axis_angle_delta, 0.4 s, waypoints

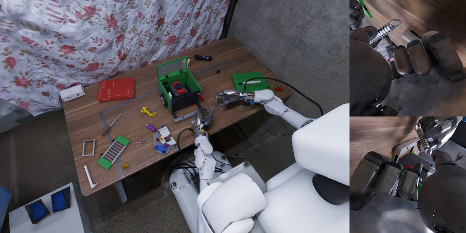R 448 -171 95, -27 93 -26, -92 -17 36, 27, tips -63 -143 231, -62 -180 230, -25 -142 141, -5 -144 132, 11 -151 128. L 433 -110 67, 13 -92 -38, 90 27 -35, 10, tips -65 154 212, -67 176 217, -35 149 126, -22 154 116, -3 163 109. Camera 30 341 963, 46 -23 -86, -45 -89 0

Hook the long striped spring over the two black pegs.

right position: 0.2 -0.4 0.0; rotation: 0.78 -0.52 -0.35 0.3; gripper: 2.9; thumb: 0.0 -0.1 0.0; index: 0.0 0.0 0.0; little: 0.0 0.0 0.0
left position: 0.1 -1.3 0.2; rotation: -0.95 0.18 0.27 4.7; gripper: 0.0
